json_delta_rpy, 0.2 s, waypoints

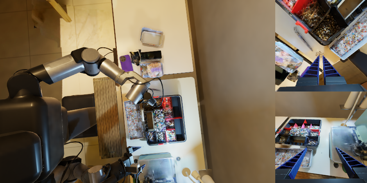R 438 -231 162, 80 10 -59, 11 -99 -1, 103. L 465 143 77, 7 -7 -100, -70 -71 0, 13. Camera 446 110 1039, 0 5 -100, 99 -10 0

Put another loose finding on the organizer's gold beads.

{"left": {"position": {"x": -6.8, "y": 13.2, "z": -38.3}, "rotation": {"roll": 3.5, "pitch": 3.7, "yaw": -5.3}, "grip": 0.14}}
